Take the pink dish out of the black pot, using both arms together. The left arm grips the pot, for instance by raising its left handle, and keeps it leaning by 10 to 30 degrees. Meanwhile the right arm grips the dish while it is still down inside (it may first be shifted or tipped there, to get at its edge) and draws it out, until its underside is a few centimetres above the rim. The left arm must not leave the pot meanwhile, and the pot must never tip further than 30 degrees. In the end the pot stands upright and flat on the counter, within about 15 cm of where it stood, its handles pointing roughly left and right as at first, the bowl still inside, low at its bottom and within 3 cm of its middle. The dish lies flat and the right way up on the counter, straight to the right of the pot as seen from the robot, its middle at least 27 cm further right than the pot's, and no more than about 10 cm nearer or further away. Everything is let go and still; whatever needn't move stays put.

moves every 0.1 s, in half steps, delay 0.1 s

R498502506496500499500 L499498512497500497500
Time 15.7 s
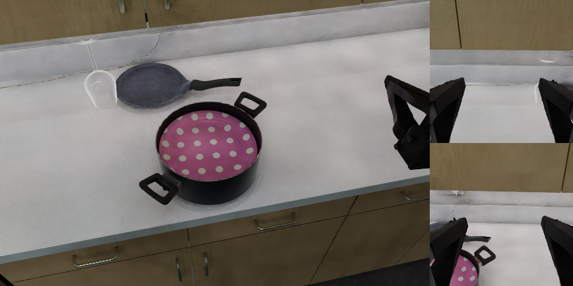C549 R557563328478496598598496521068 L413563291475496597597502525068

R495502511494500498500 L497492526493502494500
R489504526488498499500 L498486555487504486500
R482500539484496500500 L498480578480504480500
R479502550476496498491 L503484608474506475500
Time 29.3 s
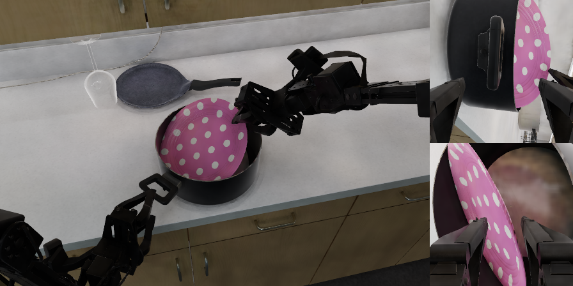C549 R512641380446573542579561497030 L469649337528521594511402519068

L490512491
L494508492
L495506495
L497506495
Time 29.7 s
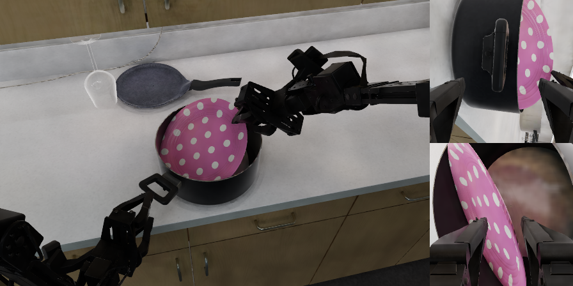C549 R512641380446573542579561497030 L468650337527522594511403520068

L501504496
hold
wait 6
L497498520498498499500
L498498541498496499500
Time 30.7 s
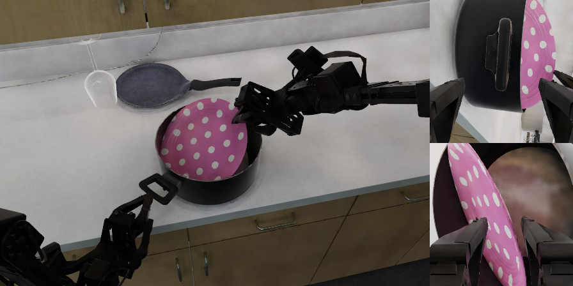C549 R512641380446573542579561497030 L468651336527523593512403521068

L501502554
L506504557
L508510550500498500489
L509510544502498501489
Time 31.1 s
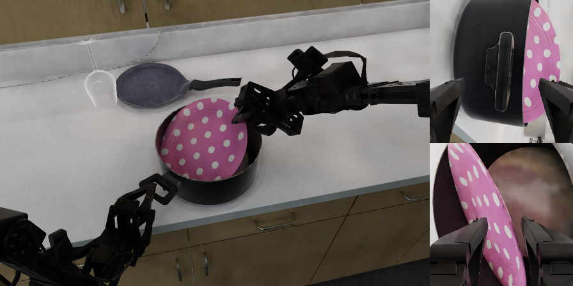C549 R512641380446573542579561497030 L469653343526525593512403522066

L505506528502500499460
L506496518502500499460
L502494509502500499460
L502494509502500499475
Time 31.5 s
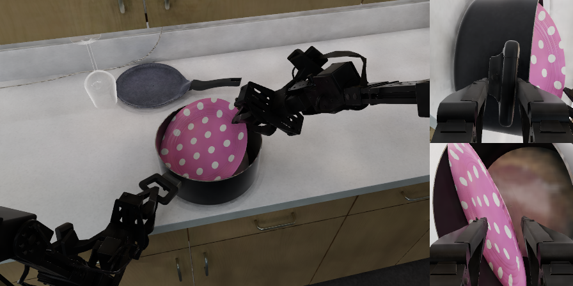C549 R512641380446573542579561497030 L469654347525524594512403522019

L501502504498500499487
L499502504498500499487
L499502504499498498487
R501500502498500501500 L504484507502500501490
R505498505497500503500 L507470512503500503490
R511494513492500508495 L511450519498500508490
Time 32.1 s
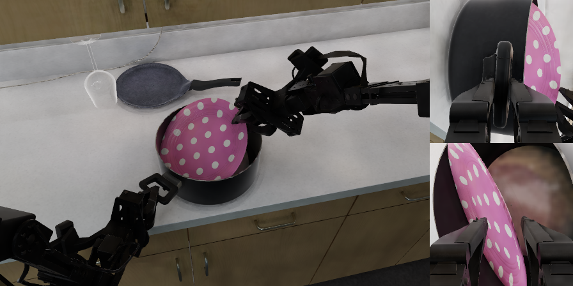C549 R512641380446573542579561497030 L469653348525523594512403521013

R515490522487500511495 L518430527491500510490
R512494518490500508500 L519432523
R513494520492498506500 L523428522499502504490
R510496517492498508500 L526426525499502504490
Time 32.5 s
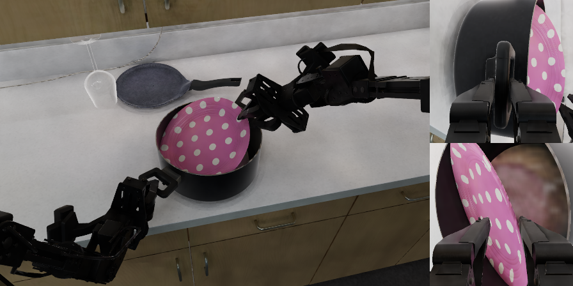C549 R515640382442573537575565491026 L469650350522534591520406530013

R510494519492498508500 L528422528499502504490
R511496515492498506500 L524428527
R507496514495498505495 L525432525504502501490
R507496514495498505495 L525434525
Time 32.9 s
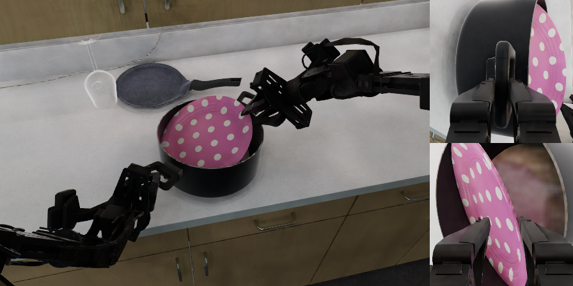C549 R517639384439572533573568487025 L470646351521541589524410536012

R506496516495498505500 L526434525506502500490
R509498515494500507500 L526432525506502500490
R507498514495500505500 L525436523506502500490
R509496515495500505500 L525436525509502498490
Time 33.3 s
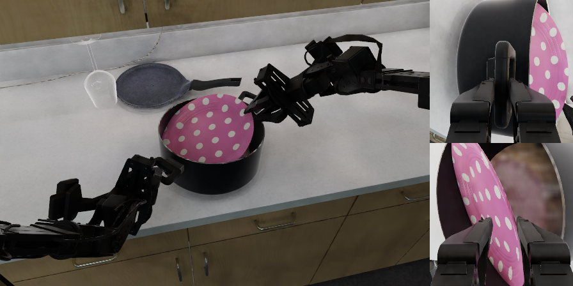C549 R518639386437571530571569485021 L471644352519544588526412539012

R506496516494498507500 L525436525509502498490
R505496514 L523440522509502498490
R504496509 L522442520511502497490
R500498506 L520446518514502495490
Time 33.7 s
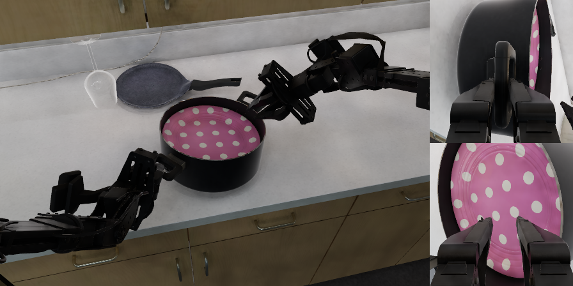C549 R519639387434571527568571482021 L472642353519547586528413541012

R498498506 L518446519514502495490
R499498504 L518446519514502495490
R499498504 L518446519514502495490
L516452517512502495490
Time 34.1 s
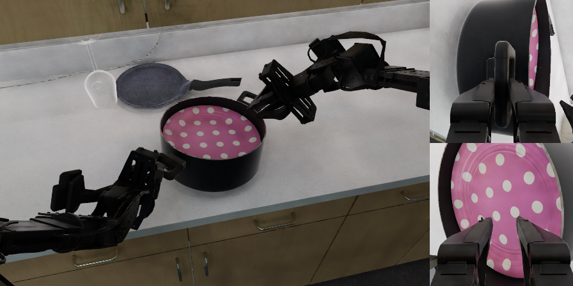C549 R519638387434570526568571482021 L473641353519546587528413540012

L509462515509500496490
L502476509505500497490
L496488507
L497490505
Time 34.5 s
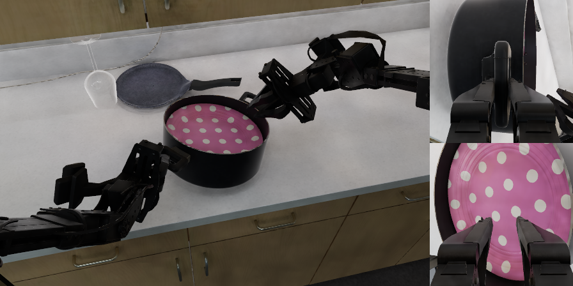C549 R519638388434570527568571482021 L475637355521543588527411537012

L497492503
L495496503
L496498501
L496500501
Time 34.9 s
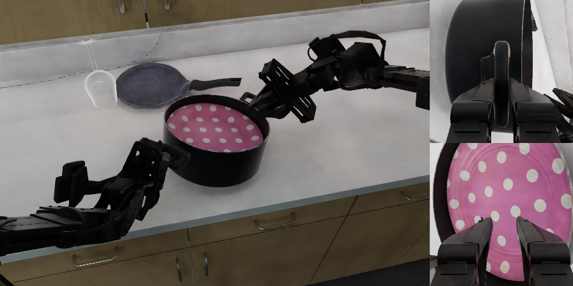C549 R519638388434570527568571482021 L476636355521542588527411536012

L496500501
L496502499
L496502499
L496502501
L496502501
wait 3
L496502499
hold
R515478491 L494506498502498499490
R531454485 L493510496
R532452488 L496512493502500499490
R525442482505502497507 L496528484503500497490
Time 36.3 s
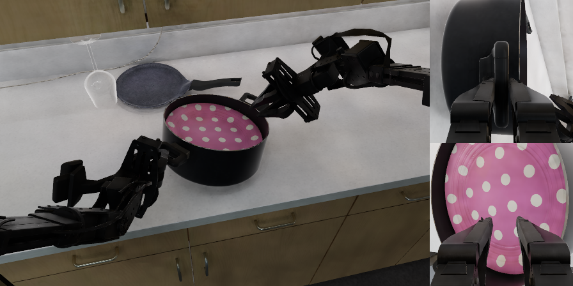C549 R522636387434570526569571483021 L475635356521540589526410534012

R513442466508502494507 L493542480505500495490
R489442454518502486500 L488558474508502494490
R469448444525500482500 L488574468506502491490
R449456435528498478500 L488580466506502491490
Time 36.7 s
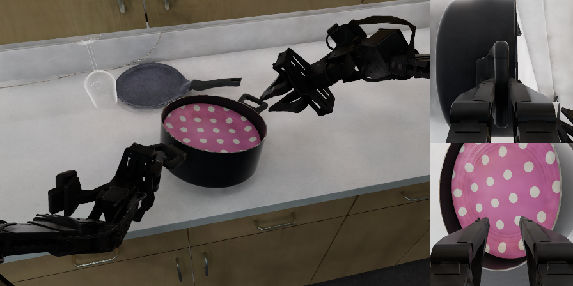C549 R525627382438572532572568486027 L473636355522531592521406527012

R441460431528498478500 L493580465506502491490
R461474451520498485500 L497566470
R482488475510500492500 L501564471501502496490
R501500490 L499570471501502496490
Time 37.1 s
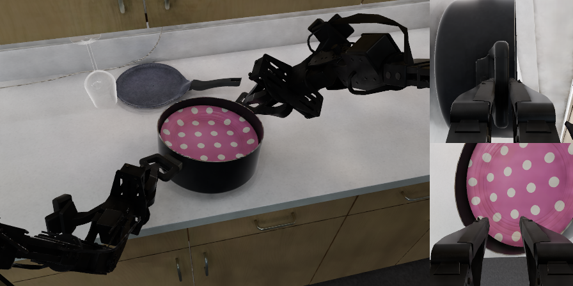C549 R516621373445572542579562497027 L470642353524523594515403520012

R502502492 L500574469497502495490
R502498494 L500574469490502497490
R502498494 L503568472488502499490
R499498496 L505566472487504501490
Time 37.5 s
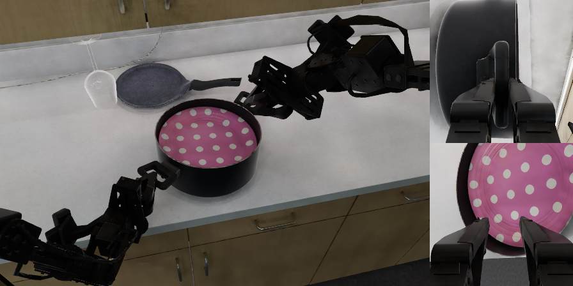C549 R517621373446572543579561497027 L469646351524519595511402516012

L508558475487504503518
L510552476487504503518
L512548476489504503514
L514546477489504503500
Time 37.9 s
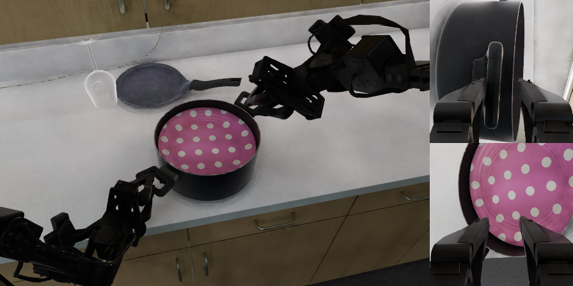C549 R517621373446572544579561497027 L467649351523520595510402518028

L516544477491504504500
L514542477491504504500
L515532481493504502500
L511522482495504503513
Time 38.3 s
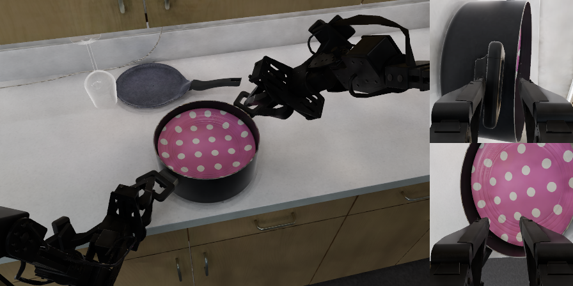C549 R517621373446572543579561497027 L468651350523521595510402520030

L507520481495504503513
L494512467495502503520
L487504453496500501513
L481490437496500501507
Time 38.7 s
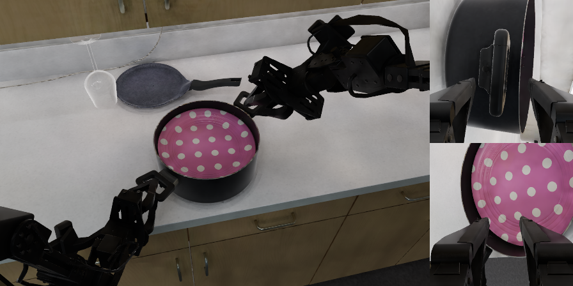C549 R517621372446572543579561497027 L469653346525523594511403521051

L479474429
L482460448488500513500
L489452470479502526500
L494448482473506532500
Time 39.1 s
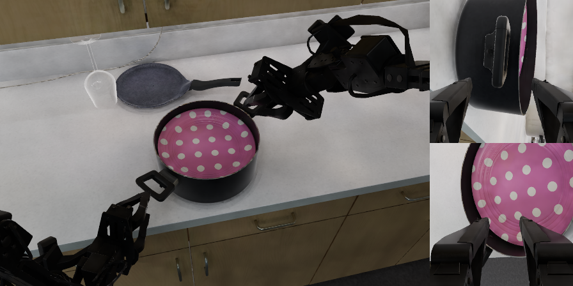C549 R516621372446572543579561497027 L466649337524528593515404525055

L496448483469508533500
L495456488467508533500
L494464498465510532500
L498474516466512528505
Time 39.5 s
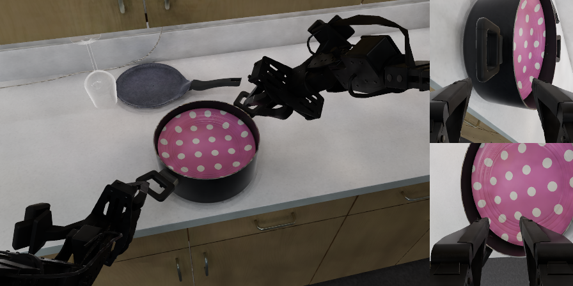C549 R516621372446572543579561497027 L465640336521549585536416540055

L498478532466512526505
L497486545465514524500
L497492553463514522500
L493496558462516519500
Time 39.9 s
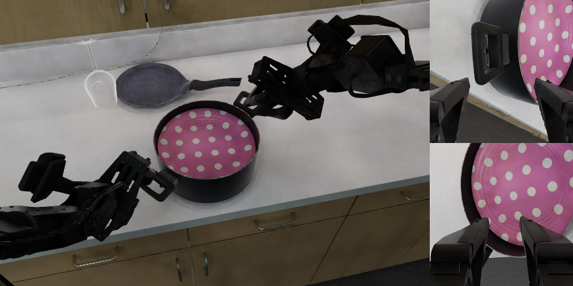C549 R516621372446572543579561497027 L467637341518568571553433552060

L489506559461518517500
L491508558462522513500
L493506558463524509500
L493504558463526507506
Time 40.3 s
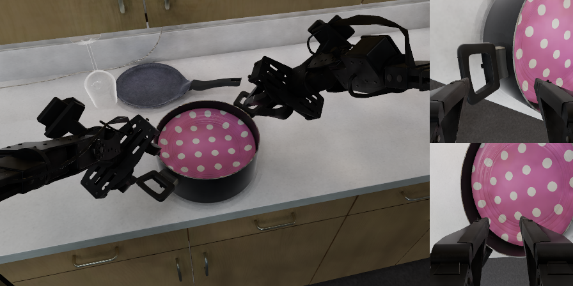C549 R516621372446572543579561497027 L467637352518584551566451557060

L494502554466526504506
L493502535477518502500
L492500531483516502500
L496498532485518500500
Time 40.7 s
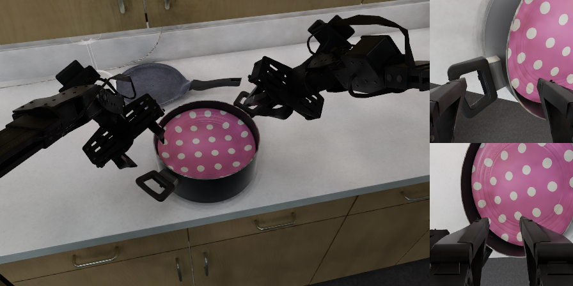C549 R516621372446572543579561497027 L466638360522592532576463554065

L494498531488518499500
L491496527490514499500
L491500518490514499500
L491506510490514499500
